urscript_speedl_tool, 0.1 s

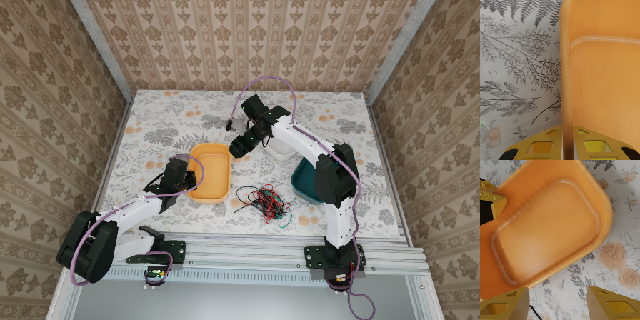R -28 801 511, -58 82 3, 50 33 80, 41. L -209 895 459, 14 70 70, 99 -17 -3, 5. Camera 948, -2 86 50, 100 2 0

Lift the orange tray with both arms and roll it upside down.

speedl(in_tool([0.000, 0.000, 0.000, 0.00, 0.00, 0.00]), a=5) # right
rq_move(146) # right
speedl(in_tool([0.000, 0.000, 0.000, 0.00, 0.00, 0.00]), a=5) # left
rq_move(255) # left
